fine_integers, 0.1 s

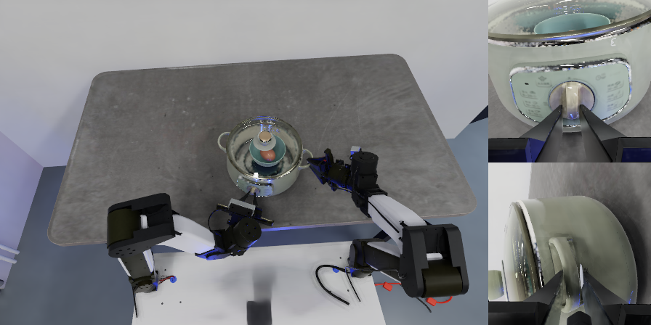R 298 -197 116, 69 59 -41, -31 -26 -91, 14. L 212 -8 86, 90 -31 -30, -35 -93 -10, 14. Camera -163 18 908, 52 -1 -86, -6 -100 -2
29796,-19682,11633,-18491,8533,-5469,1386,21230,-766,8587,23722,-5251,17763,1426

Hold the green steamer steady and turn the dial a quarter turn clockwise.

29799,-19682,11634,-18496,8541,-5457,774,21232,-861,8571,23901,-10626,19164,792
